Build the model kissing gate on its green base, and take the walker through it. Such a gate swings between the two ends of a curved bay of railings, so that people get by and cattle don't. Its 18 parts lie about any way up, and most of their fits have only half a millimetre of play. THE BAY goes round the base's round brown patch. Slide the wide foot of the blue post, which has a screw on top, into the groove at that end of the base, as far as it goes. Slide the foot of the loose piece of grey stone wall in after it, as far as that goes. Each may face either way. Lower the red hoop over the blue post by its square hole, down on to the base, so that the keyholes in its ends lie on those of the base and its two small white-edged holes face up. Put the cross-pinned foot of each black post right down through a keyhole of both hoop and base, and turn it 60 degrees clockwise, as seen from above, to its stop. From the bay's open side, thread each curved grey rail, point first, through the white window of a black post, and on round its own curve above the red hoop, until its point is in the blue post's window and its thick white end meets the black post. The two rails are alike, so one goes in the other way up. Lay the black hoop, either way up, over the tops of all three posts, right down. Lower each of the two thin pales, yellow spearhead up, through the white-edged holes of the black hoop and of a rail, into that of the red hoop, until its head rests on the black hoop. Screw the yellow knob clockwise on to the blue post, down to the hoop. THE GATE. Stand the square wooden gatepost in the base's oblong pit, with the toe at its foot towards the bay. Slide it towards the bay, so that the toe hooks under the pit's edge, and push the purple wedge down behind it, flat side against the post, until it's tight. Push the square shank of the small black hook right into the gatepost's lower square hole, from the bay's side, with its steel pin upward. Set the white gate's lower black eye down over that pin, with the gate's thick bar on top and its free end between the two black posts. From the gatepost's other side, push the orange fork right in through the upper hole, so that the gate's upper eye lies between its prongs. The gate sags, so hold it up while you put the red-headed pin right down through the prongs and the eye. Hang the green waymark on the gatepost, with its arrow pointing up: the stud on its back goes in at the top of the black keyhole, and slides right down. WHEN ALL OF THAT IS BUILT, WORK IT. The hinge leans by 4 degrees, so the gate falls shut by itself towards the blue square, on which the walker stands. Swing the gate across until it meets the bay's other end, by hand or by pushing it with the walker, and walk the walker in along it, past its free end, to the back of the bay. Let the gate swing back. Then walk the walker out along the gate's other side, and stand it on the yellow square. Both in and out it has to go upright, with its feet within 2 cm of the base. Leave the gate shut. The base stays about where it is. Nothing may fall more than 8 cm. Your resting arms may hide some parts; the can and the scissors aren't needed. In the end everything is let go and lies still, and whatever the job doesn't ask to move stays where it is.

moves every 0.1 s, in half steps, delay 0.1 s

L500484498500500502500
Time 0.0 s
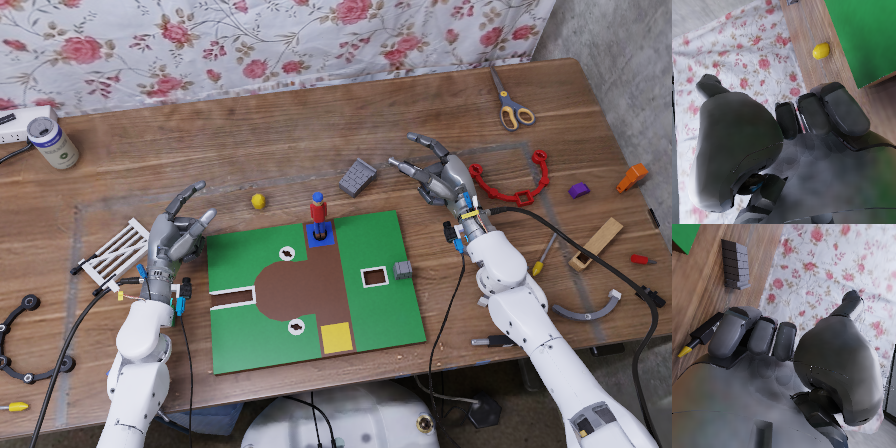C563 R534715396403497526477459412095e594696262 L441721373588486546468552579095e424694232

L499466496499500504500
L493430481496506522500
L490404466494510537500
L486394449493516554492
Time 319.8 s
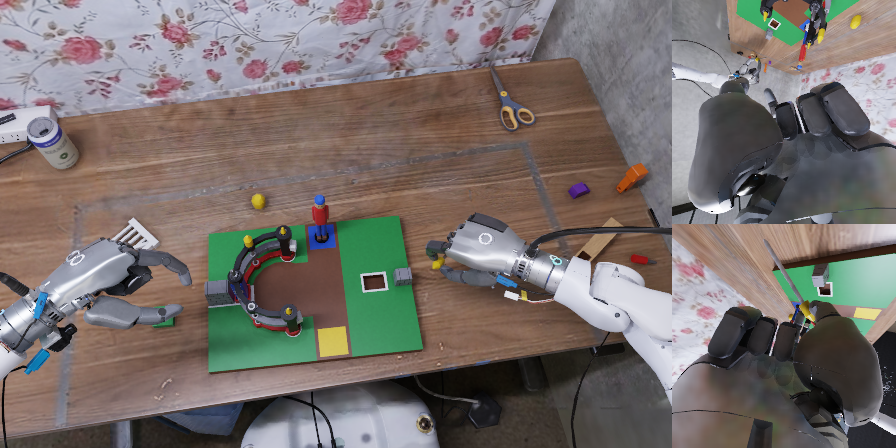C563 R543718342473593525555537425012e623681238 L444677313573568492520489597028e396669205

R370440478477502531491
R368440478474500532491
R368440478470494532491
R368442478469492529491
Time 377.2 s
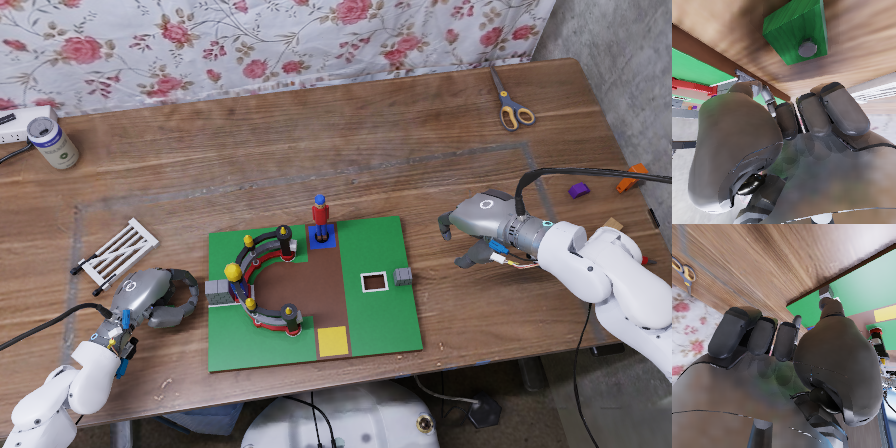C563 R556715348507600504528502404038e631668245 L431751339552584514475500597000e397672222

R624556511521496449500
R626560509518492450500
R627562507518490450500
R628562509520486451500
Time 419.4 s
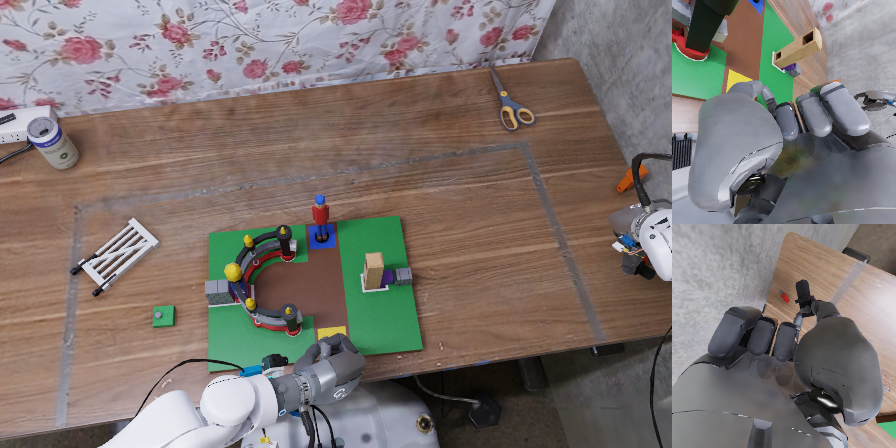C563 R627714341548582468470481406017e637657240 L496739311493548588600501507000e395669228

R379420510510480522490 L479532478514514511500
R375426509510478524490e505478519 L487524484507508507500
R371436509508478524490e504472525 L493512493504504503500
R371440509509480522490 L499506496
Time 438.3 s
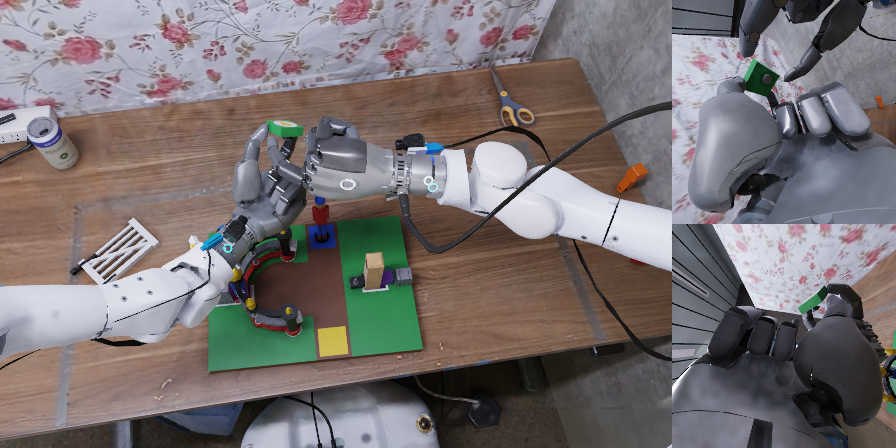C563 R485657367448510585576550541053e617633295 L478663373532416544576551541038e407616276

R491502517
R496500512
R499500504
hold
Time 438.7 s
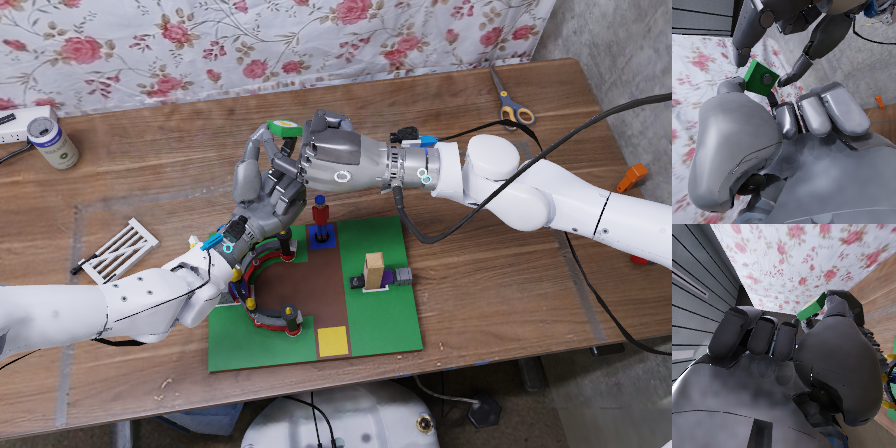C563 R484658370448510585576550541053e615633297 L478663373532416544576551541038e407616276

hold
hold
R500498500500500500460
R500498500500500500460
R500498500500500500466
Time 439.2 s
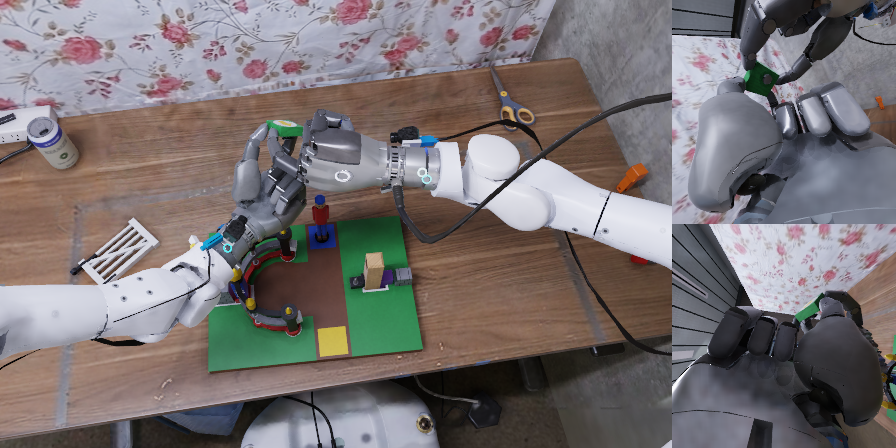C563 R484658370448510585577550541037e615633297 L478662373532416544576551541038e407616276

R500498500500500500466
R500498500500500500466
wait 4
L500502498500500500519
L500502498500500500519
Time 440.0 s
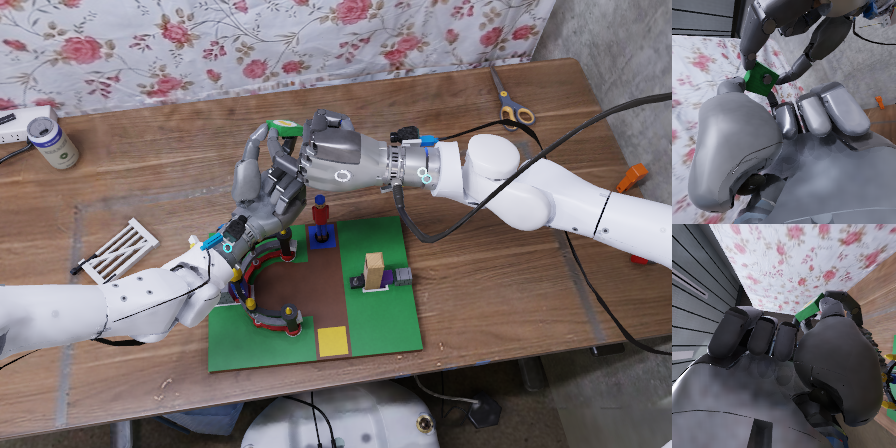C563 R484658370448511585577550540037e615633297 L478662373532416544576551541038e407616276

L500502500500500500516
hold
hold
hold
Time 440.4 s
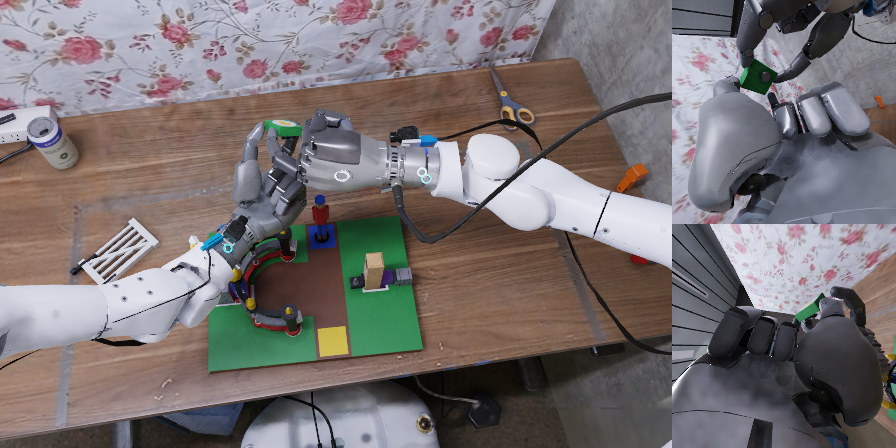C563 R484657370448510585576550541037e615633297 L478663373533416544576551541050e407616276

hold
L495510493
L490522486
L483540481e516504513
L477548478e521502518
L485540481
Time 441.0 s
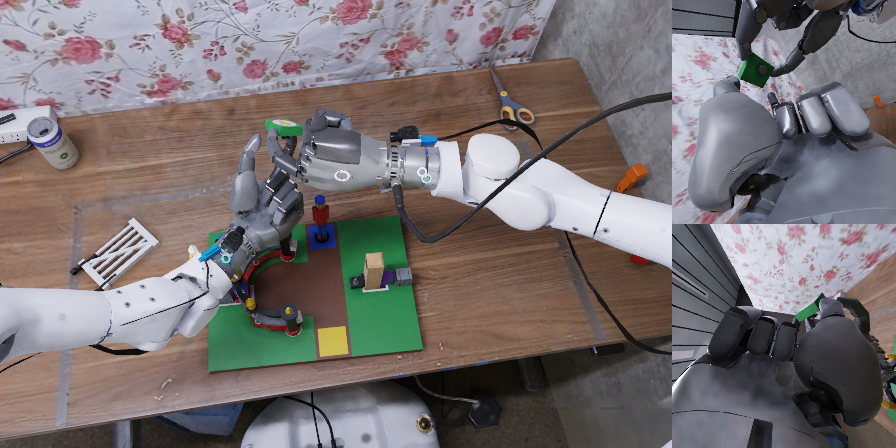C563 R484657370448510585577550541037e615633297 L476667370532416544576550541050e408618277

L488528490
L495512495e514496511
L498504500e514490511
hold
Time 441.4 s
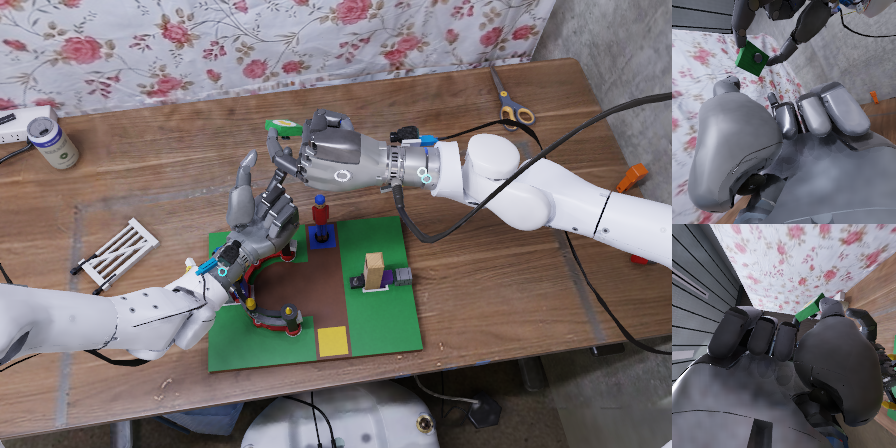C563 R484658370448510585577550541037e615633297 L475672367532416544576551540050e411618279

L496498501
hold
hold
hold
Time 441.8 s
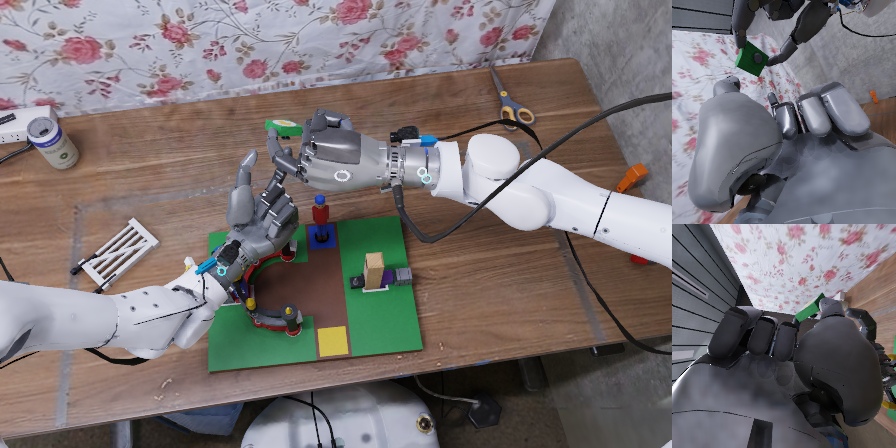C563 R484658370448510585577550541037e615633297 L474672368533416544576551540050e411618280

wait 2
L504498501491496492500
L510498502484492485500
L524514488468490474500e506480503
L532534477451488465500e500480498
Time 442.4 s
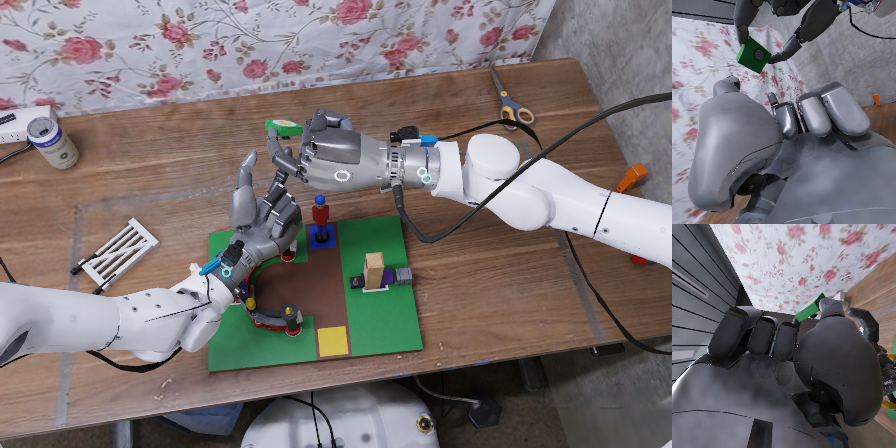C563 R484658370448510585577550541037e615633297 L474673368524419554577549540050e411617279

R506496499497502495490 L545546463444490462496
R511492498491502490490 L541548462442490462500
R528522492483506479490 L543548461442494460495
R540558491477508468490 L543546461442496458500
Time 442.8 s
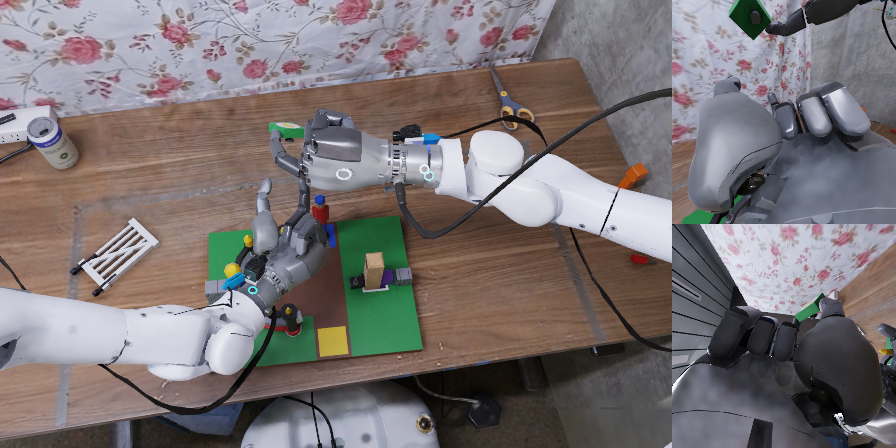C563 R486659369450518585580547537037e616631296 L480685361499446584586542528048e409614277

R551594486470508462490 L541548460442496458495
R553610487466508462490 L539548460444496456500
R555620487466508464490 L539548460447498455500
R555620489465506466490 L538554458447500453500
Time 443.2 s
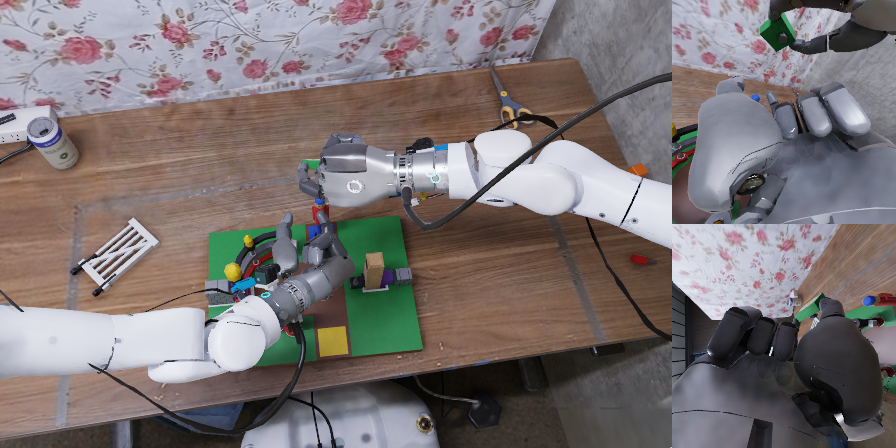C563 R496679367464548580592531522037e618626295 L487698353485490598596523517041e404616273

R553622487463504467490 L536554455449500451493
R553624489463506469490e467518529 L532556457450498449493
R551622488462506471490e460526532 L534558453452498447500
R547620486462504475490 L534560453454496446500
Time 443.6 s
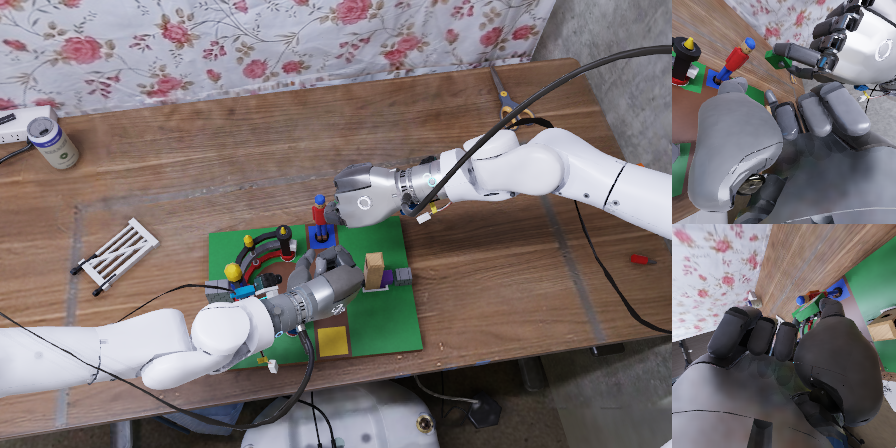C563 R507704363481575564598514513037e612627299 L495709342490533594599492514033e399624268

R541602487465502480490 L535562447459494442500e487586471
R539596484468500483490 L536562443461494441500e493596470
R529578483476500486490 L537560439467492444500
R523564482484500489490 L536550443474490449500
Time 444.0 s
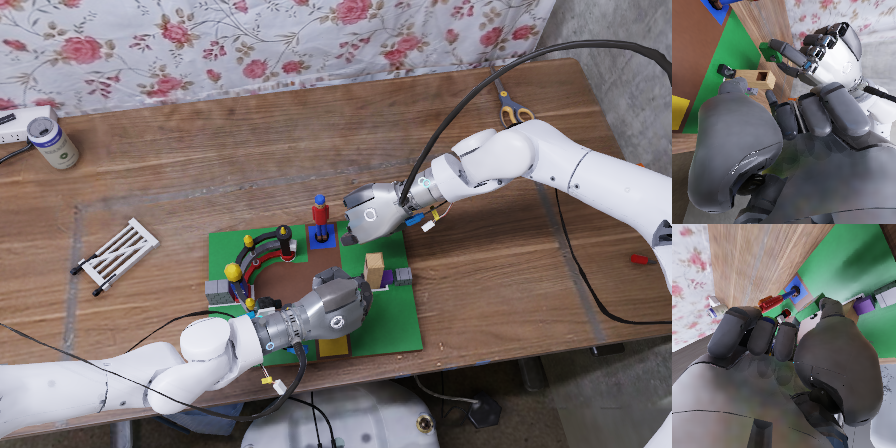C563 R515724360492589544599503510037e603632305 L504721331507560579587458524033e397639263

R513542484491500494490 L533542449481490458500
R509528485494500497490 L530532456487492467500
R504514490 L521520471491494480500
R501506496 L513514484494498489500
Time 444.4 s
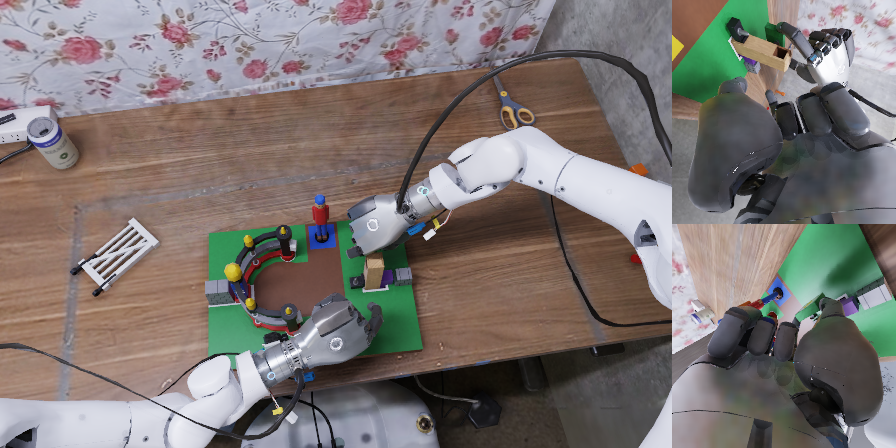C563 R517731357496592539600500510037e599634307 L510728321520566572571439536033e400654260

L509504495499500494500
hold
hold
hold
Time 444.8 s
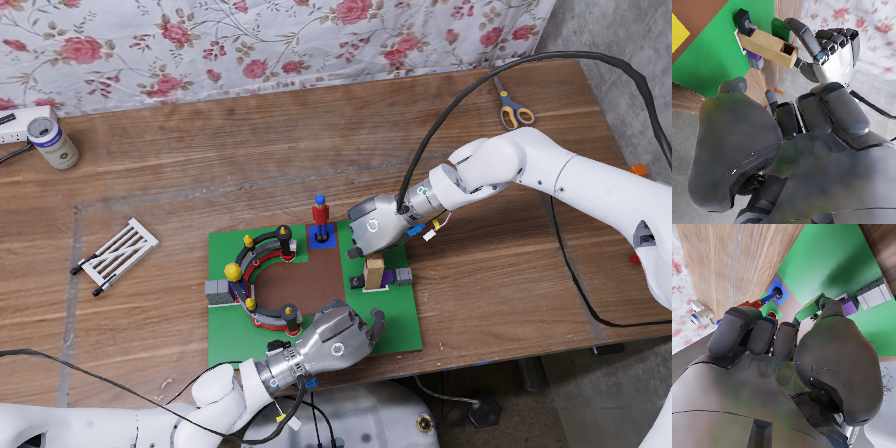C563 R517732357496592538599500510037e599634307 L511729320522567571568437538033e401657259

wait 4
R501502494
R502504490
R504506488
R504506488
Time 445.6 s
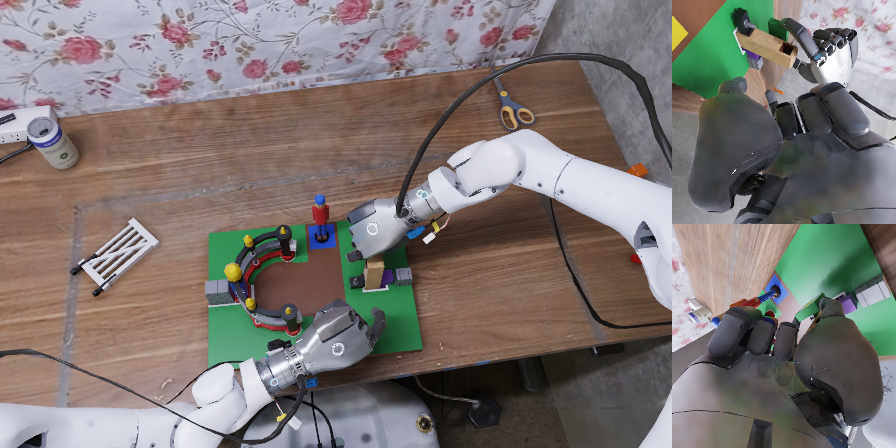C563 R517732356496592538599500511037e600635307 L511729320522566571568437537033e401657259

R503504492
hold
hold
hold
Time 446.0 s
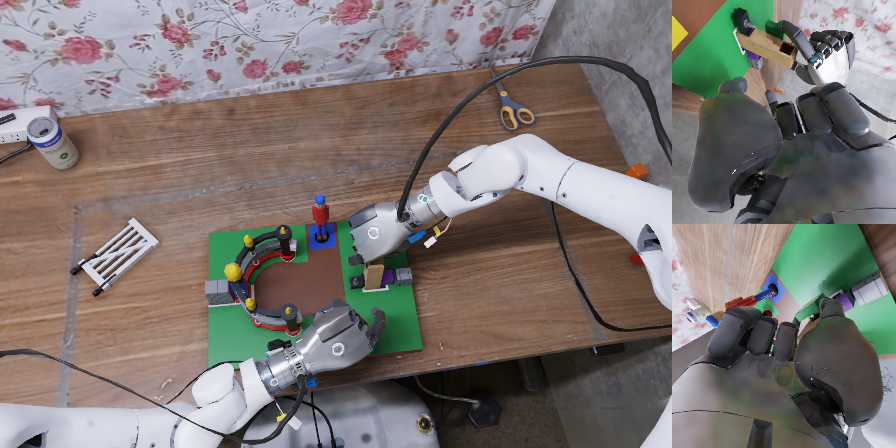C563 R518733355496592538599500511037e601635306 L511729320522566571568437537033e401657259

R502498500498502502490
R502498498
R503500494
R502500488
R500498488
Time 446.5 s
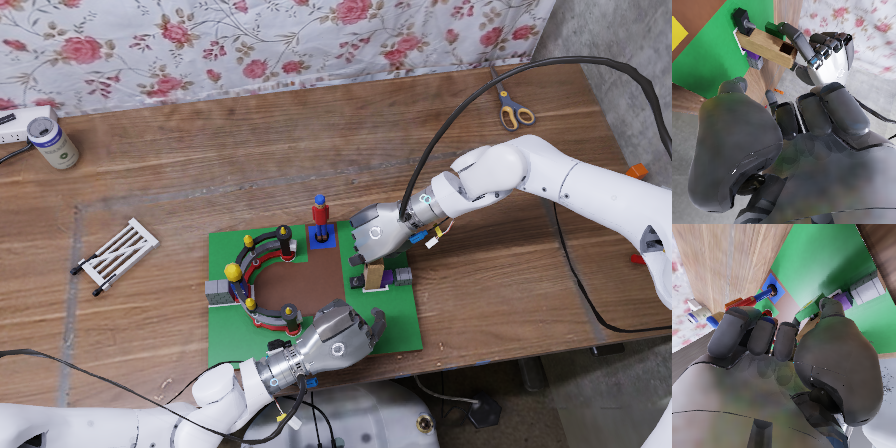C563 R518733354496593538600501510037e601635306 L511729320522566571568437537033e401657259

R500498490
R499500492
R501500494
R501500496
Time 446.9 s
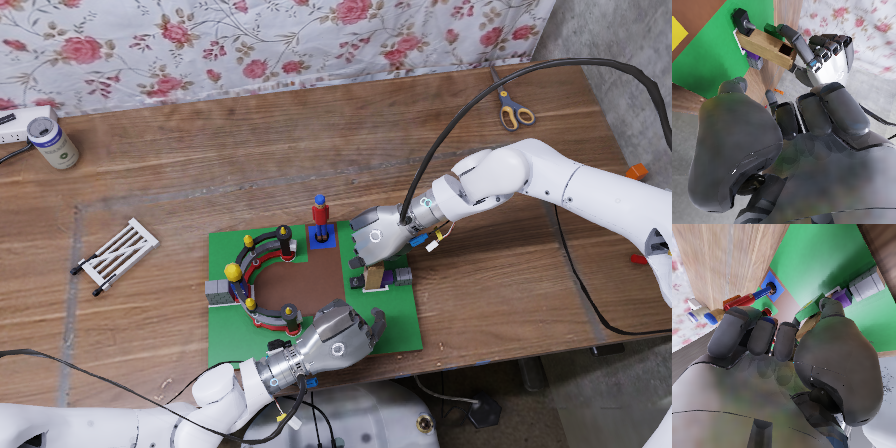C563 R518733353496592538600501510037e603635305 L511729320522566571568437537033e401657259

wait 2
R500504498
R500508498
R500510500
R500512500
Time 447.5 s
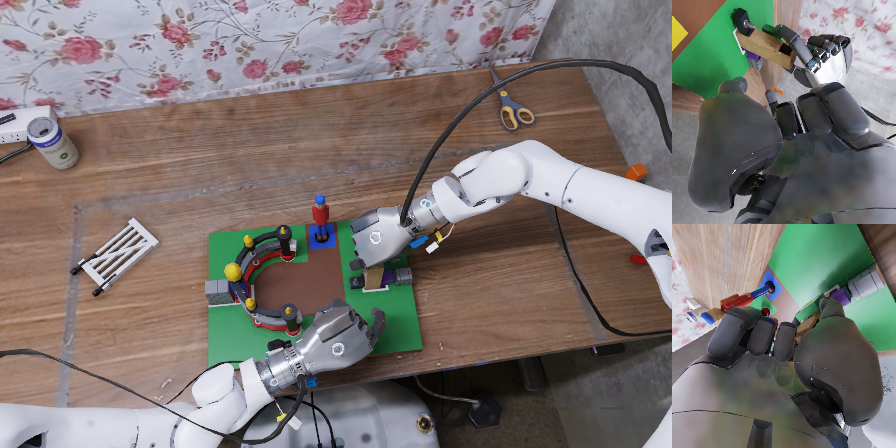C563 R518734352495593537600501510037e603635305 L511729320522566571568437537033e401657259

R500514502
R500514500
R500512500
R500512500
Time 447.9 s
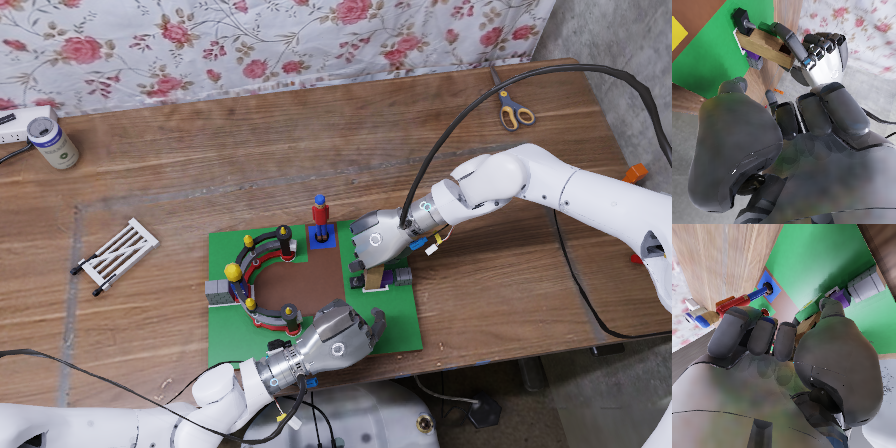C563 R518736352495593537600501510037e602636305 L511729320522566571568437537033e401657259

R500508500
hold
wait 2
R500500502
R501496504
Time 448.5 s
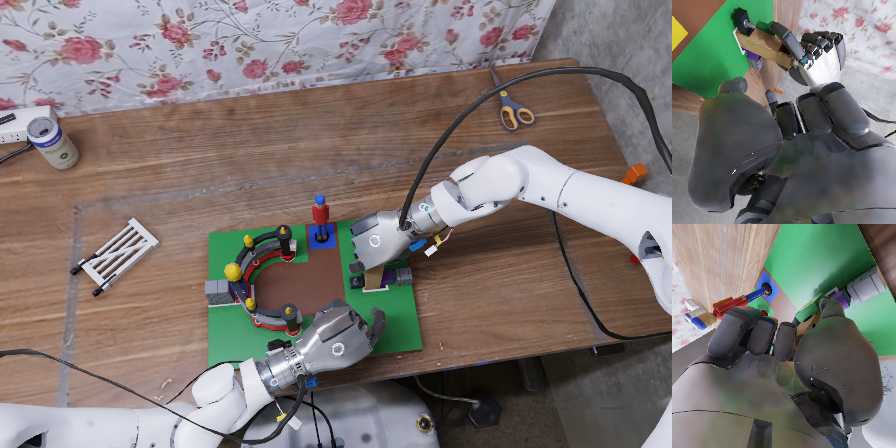C563 R518737352495593537600501510037e602637305 L511729320522566571568437537033e401657259

R501496506502500502490
R501496508
R501496508
R501496506
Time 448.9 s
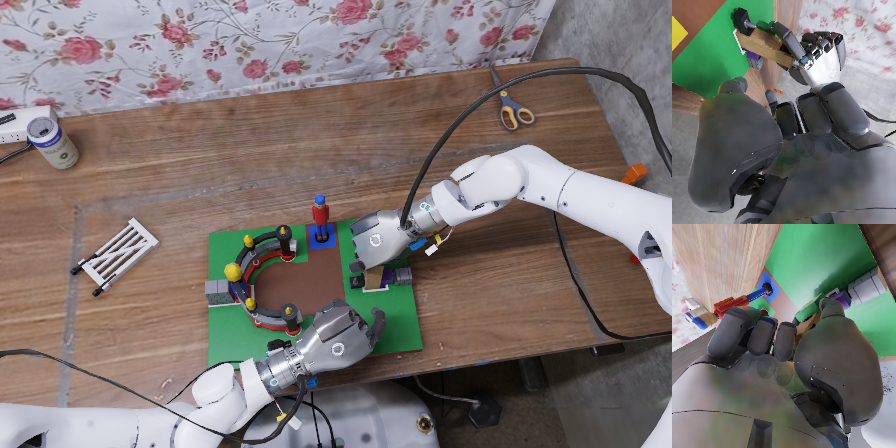C563 R518737353494593537599502510037e602637305 L511729320522566571568437537033e401657259

R499496506
R499496506
R499498506
R499496506
R501498504
R501498504
R499498504
R499498504
R499498504
R499498504
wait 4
R500498502500500500521
R500498502500500500521
R500498502502500500515
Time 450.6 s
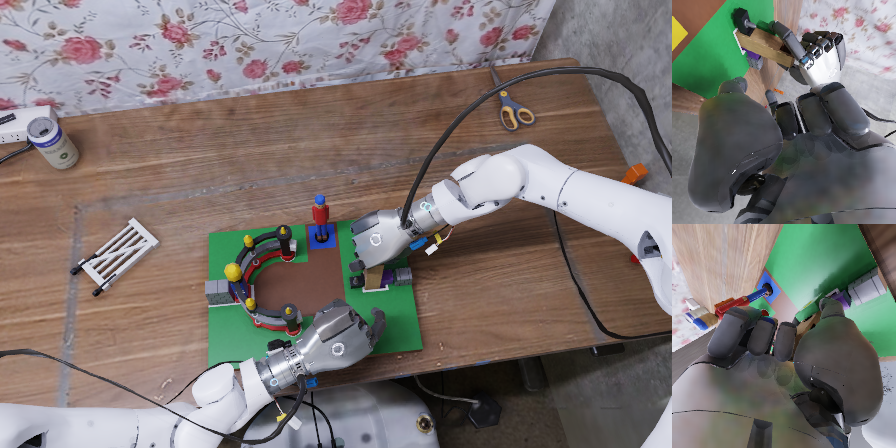C563 R518736354495592538600502510043e602637305 L511729320522566571568437537033e401657259

R500502490
R500506486
R502506490
R501504492
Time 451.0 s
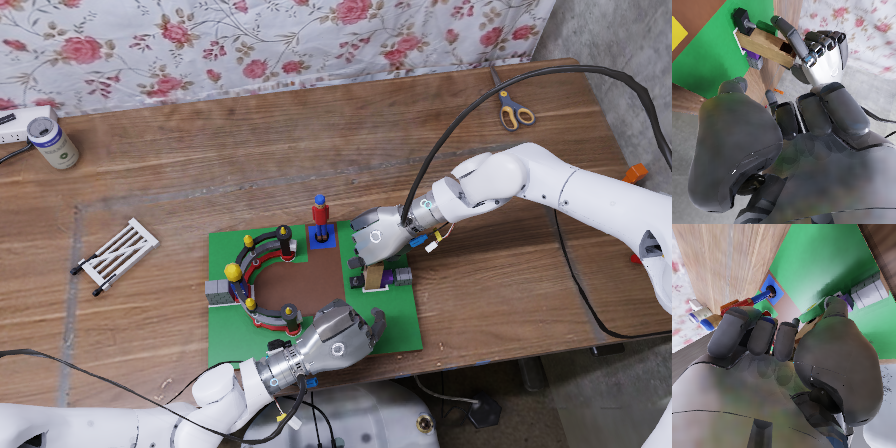C563 R518736354494592539600502510051e602637305 L511729320522566571568437537033e401657259

R501494496
R501486496
R500476500
R499470504
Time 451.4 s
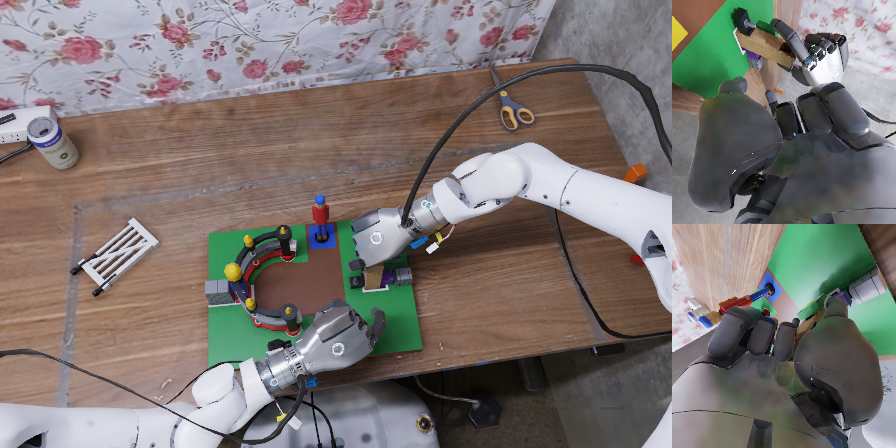C563 R518735353494592538599502510051e602636305 L511729320522566571568437537033e401657259

R497462504
R497456506
R497464506
R497474506
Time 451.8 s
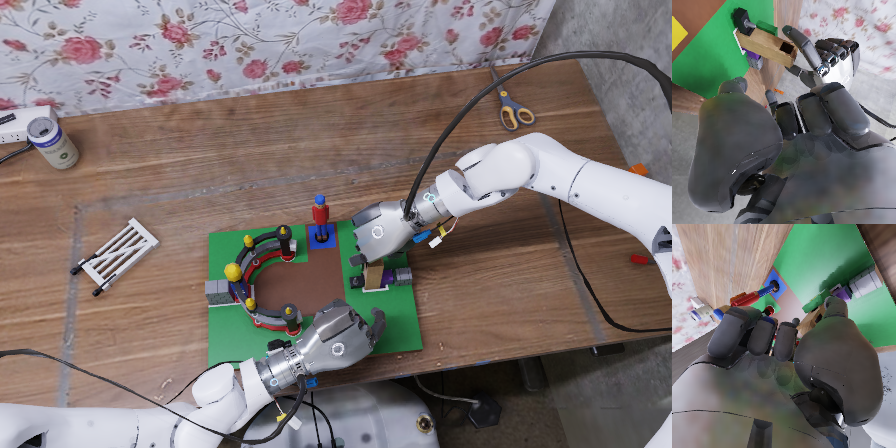C563 R518729353495593538599502510051e604633305 L511729320522566571568437537033e401657259

R498486502
R498492502
R500496502
R499496504
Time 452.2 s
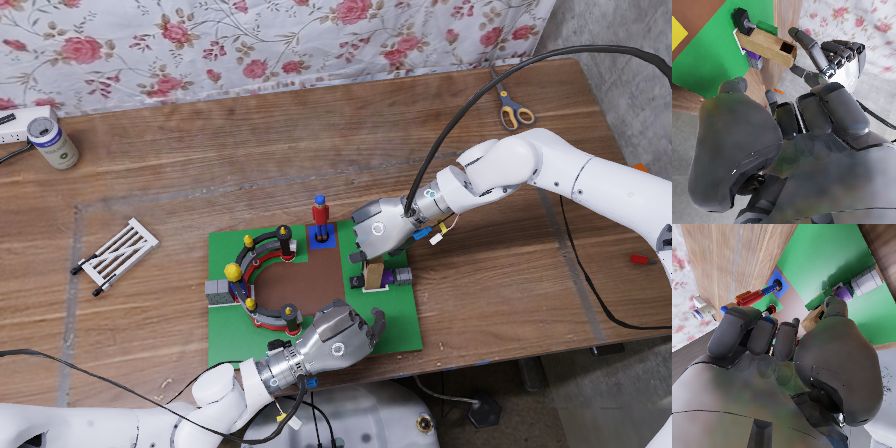C563 R518726353495592538599502510051e604632304 L511729320522566571568437537033e401657259

R497496504
R498496502
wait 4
L496482501496496501500
L491466503493494503500
L466442510476482508500
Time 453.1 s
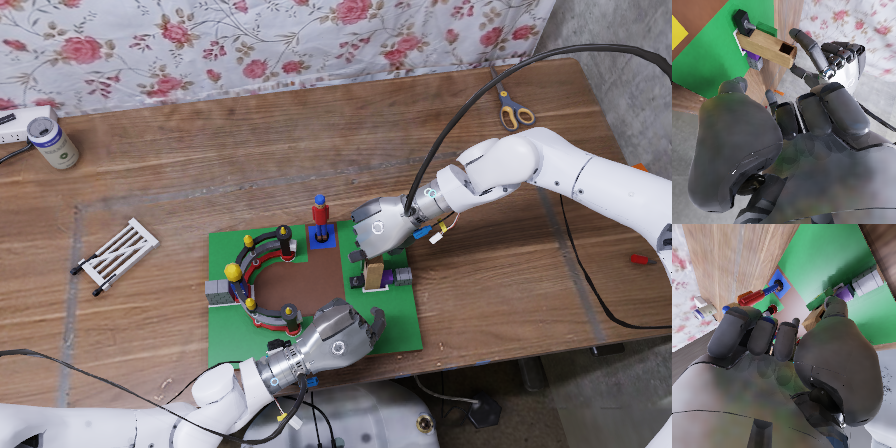C563 R518726353494592538599502510051e604632304 L511727320521568570568438540033e399654258

L442432517461470514500
L421418525454464510510
L408422529448462507510
L388434540453464502517
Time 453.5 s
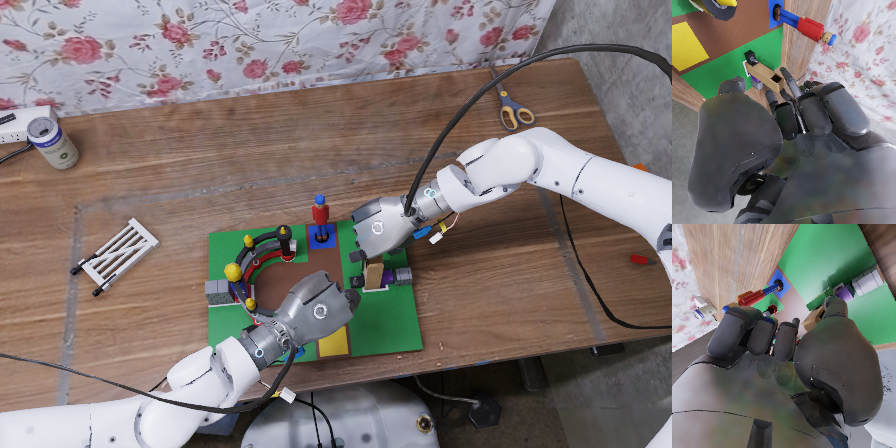C563 R518726353494592538599502510051e604632304 L495718324499588547559463572037e391639250

L383438547462468496514
L367460553471468491519
L361472558480466488514
L355490555486464486519
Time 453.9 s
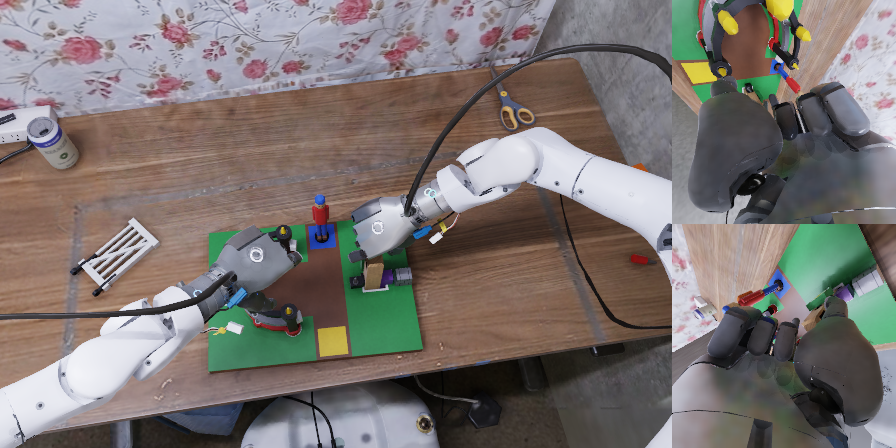C563 R518726353494592538599502510051e604632304 L471709331496598518538485591061e386629238

L356498551492464485515
L354512546496458485519
L356518547500456488514
L358534537499452492508
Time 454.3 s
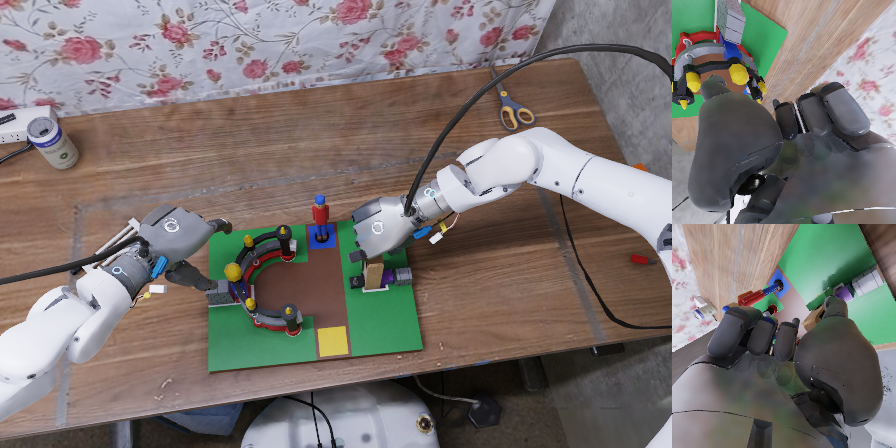C563 R518726353494592538599502510051e604632304 L443709342504599514510486598086e385628230

L358544535499448494500
L365550532496444497500
L371558533494442501500
L383566531492442501500
